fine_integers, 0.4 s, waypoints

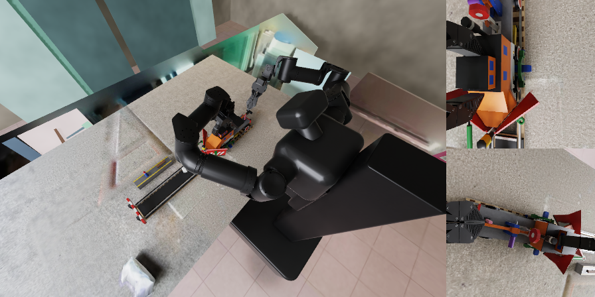R 421 -213 177, 0 50 -87, 97 22 13, 0. L 424 43 169, 17 -1 -98, 0 100 -1, 63. Camera -38 468 996, 38 -36 -85, -70 -71 -1
42143,-21327,17670,-16823,-21950,-5886,0,42368,4335,16890,-9,29672,-142,6276

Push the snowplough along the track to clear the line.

42123,-17085,17670,-16778,-21967,-5926,0,42348,8577,16890,56,29693,-154,5864
